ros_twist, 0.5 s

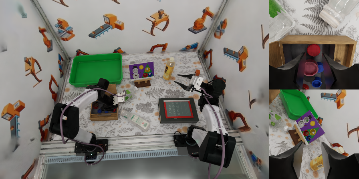R 276 -224 278, 49 87 4, 70 -43 57, 36. L 232 173 47, 0 -49 -87, -100 0 0, 34. Camera -193 27 950, 52 -1 -85, -5 -100 -2

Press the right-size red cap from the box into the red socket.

right_twist: {linear: {x: 0.000, y: 0.000, z: 0.000}, angular: {x: 0.00, y: 0.00, z: 0.00}}
right_gripper: {position: 0.036}
left_twist: {linear: {x: -0.002, y: 0.002, z: -0.022}, angular: {x: 0.00, y: 0.00, z: 0.00}}
left_gripper: {position: 0.035}
